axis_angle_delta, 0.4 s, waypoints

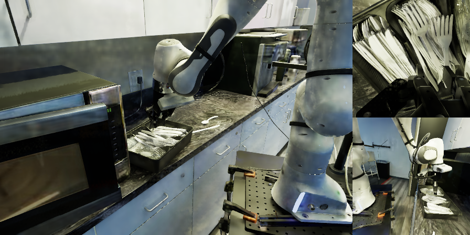R 521 -134 123, 20 -17 -97, 65 76 0, 32. Camera 224 615 513, 26 -87 -41, -96 -28 -1

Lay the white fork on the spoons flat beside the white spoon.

position: 4.5 7.3 -2.9; rotation: -0.05 0.00 1.00 15.0; gripper: 3.2
